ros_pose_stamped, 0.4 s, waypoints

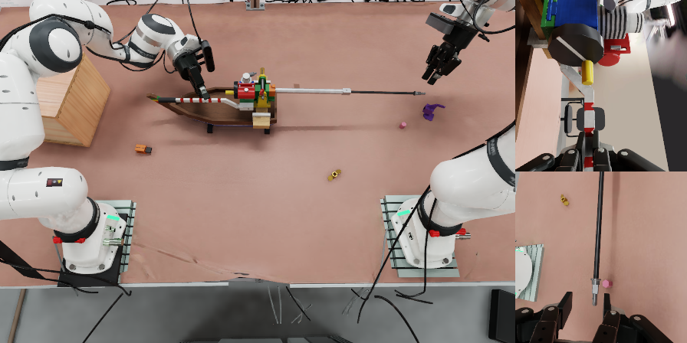R 427 -565 192, -47 33 -82, 87 0 -50, 38. L 378 165 178, -88 -47 2, 2 -1 100, 12. Camera -225 8 1027, 37 -1 -93, -2 -100 0
right_pose: {position: {x: 0.4265, y: -0.5653, z: 0.1924}, orientation: {x: -0.705, y: -0.643, z: 0.064, w: 0.293}}
right_gripper: {position: 0.0384}
left_pose: {position: {x: 0.3781, y: 0.1650, z: 0.1776}, orientation: {x: 0.604, y: -0.358, z: -0.372, w: 0.608}}
left_gripper: {position: 0.0120}

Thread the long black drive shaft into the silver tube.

right_pose: {position: {x: 0.4273, y: -0.5724, z: 0.1898}, orientation: {x: -0.701, y: -0.654, z: 0.073, w: 0.276}}
right_gripper: {position: 0.0392}
left_pose: {position: {x: 0.3780, y: 0.1649, z: 0.1779}, orientation: {x: 0.604, y: -0.358, z: -0.372, w: 0.607}}
left_gripper: {position: 0.0000}
